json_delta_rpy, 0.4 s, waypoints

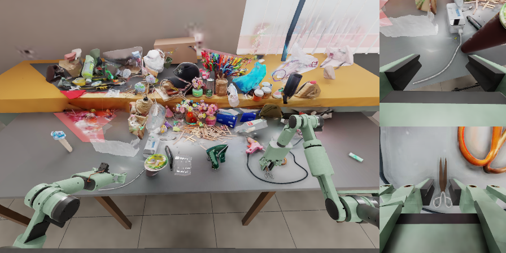R 577 -411 16, 0 0 -100, 1 -100 0, 28. L 484 328 124, 63 -14 -77, -23 -97 -1, 75. Base. Head 0 45. Camera 106 1 787, 71 0 -70, 0 -100 0

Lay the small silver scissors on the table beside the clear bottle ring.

{"right": {"position": {"x": 0.0, "y": 0.0, "z": -2.0}, "rotation": {"roll": 0.0, "pitch": 0.0, "yaw": -0.4}, "grip": 0.36}, "left": {"position": {"x": -0.1, "y": -0.4, "z": 0.7}, "rotation": {"roll": 0.4, "pitch": -0.2, "yaw": 0.1}}, "base": {"forward": -0.1, "left": -0.2, "turn_left": 0.1}, "head": {"pan": 0.0, "tilt": -0.1}}
